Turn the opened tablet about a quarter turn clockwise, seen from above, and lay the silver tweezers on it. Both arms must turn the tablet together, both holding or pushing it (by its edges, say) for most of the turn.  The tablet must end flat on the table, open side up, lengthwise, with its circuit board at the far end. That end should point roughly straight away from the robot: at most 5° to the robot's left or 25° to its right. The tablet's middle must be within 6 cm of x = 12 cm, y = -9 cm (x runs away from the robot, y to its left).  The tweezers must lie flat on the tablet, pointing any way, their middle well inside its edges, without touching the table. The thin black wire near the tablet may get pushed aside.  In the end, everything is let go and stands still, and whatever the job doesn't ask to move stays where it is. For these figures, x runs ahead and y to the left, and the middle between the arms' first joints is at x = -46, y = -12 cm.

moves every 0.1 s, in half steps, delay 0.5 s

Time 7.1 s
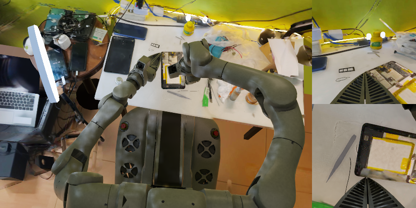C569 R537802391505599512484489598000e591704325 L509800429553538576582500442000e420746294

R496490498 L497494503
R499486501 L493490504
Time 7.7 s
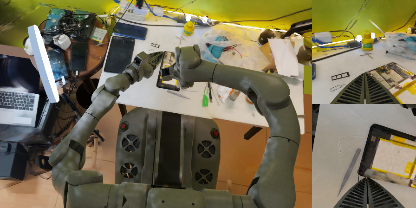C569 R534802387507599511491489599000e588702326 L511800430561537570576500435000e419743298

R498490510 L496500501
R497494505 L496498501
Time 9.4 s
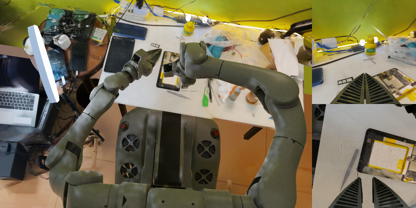C569 R532794387496599513497487599025e596699324 L507792429555536575581501441000e416743293

R505524463495524534500 L447500402497484500500
R507528469494522532500 L446502404497494500500
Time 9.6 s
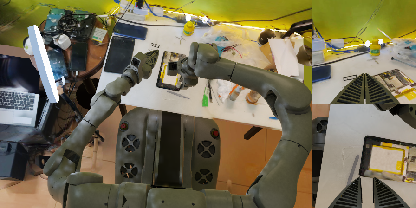C569 R531793385483598513508488599025e603704320 L503790424547536581587501450000e414746286

R507524478496514522500 L457504428
R509522486498508513500 L476506449
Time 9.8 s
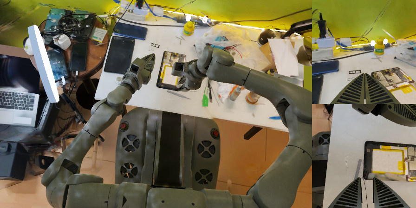C569 R530792381467593515521491597025e613711311 L496787415536536586592501461000e412748275

R503510495498504507500 L491502475
R502506496 L502502490
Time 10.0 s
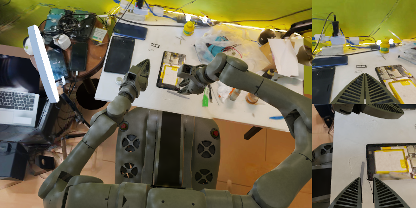C569 R529793378457589518529495595025e619716304 L489786406531537588594500466000e408747265

L504498499
L504496499
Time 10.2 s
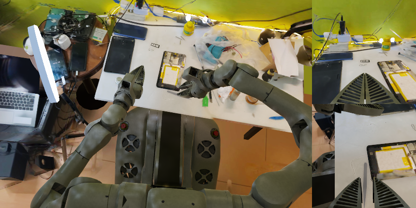C569 R530795377453586518533498594025e621718300 L486786400531537588594501467000e406745260

L503496500
L503496500
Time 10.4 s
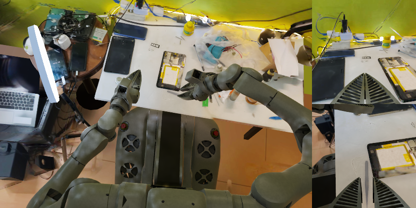C569 R530796376450585519535500594025e622720297 L484787397531538587594501467000e404744257

hold
hold
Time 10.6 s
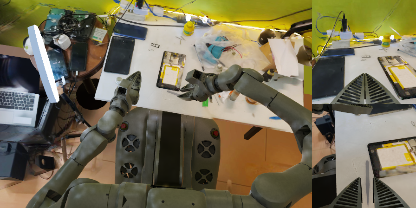C569 R530796376450585519535500594025e623720297 L484787397531538587594501467000e404744257

hold
R501510501
R504522502
R503526500
